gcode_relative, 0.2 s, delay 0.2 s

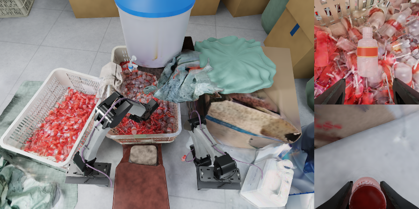R 205 -353 67, 54 -45 -71, -63 -77 1, 29. L 379 140 291, 51 43 -75, 84 -43 32, 52. Camera -164 -1 1324, 50 0 -86, 3 -100 2

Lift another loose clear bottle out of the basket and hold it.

T1 G91 G1 X0.0 Y0.0 Z0.0 A0.0 B0.0 C0.0 S0.0
T2 G91 G1 X2.4 Y1.3 Z-4.2 A-1.0 B0.2 C-0.1 S52.0
